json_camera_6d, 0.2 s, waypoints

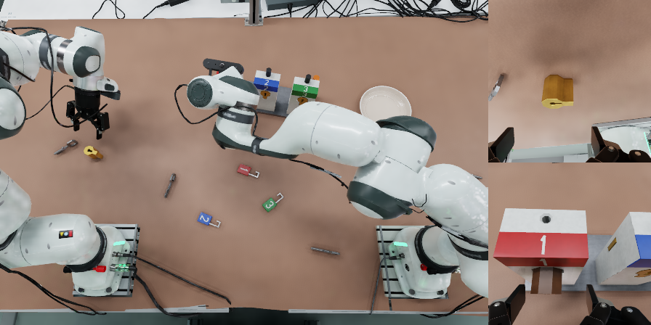R -52 -248 1039, 16 -24 96, 97 19 -11, 72. L -554 -97 1030, -25 85 46, 93 34 -13, 89. Camera 1043, -2 -32 -95
{"right": {"position": [-0.052, -0.248, 1.039], "rotation": [0.156, -0.953, -0.261, 0.975, 0.191, -0.115], "gripper": 0.072}, "left": {"position": [-0.554, -0.097, 1.030], "rotation": [0.269, -0.397, 0.878, 0.931, 0.341, -0.130], "gripper": 0.089}}

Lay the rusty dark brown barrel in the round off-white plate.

{"right": {"position": [-0.060, -0.255, 1.047], "rotation": [0.168, -0.949, -0.266, 0.976, 0.198, -0.090], "gripper": 0.069}, "left": {"position": [-0.554, -0.097, 1.030], "rotation": [0.270, -0.397, 0.877, 0.930, 0.342, -0.131], "gripper": 0.089}}
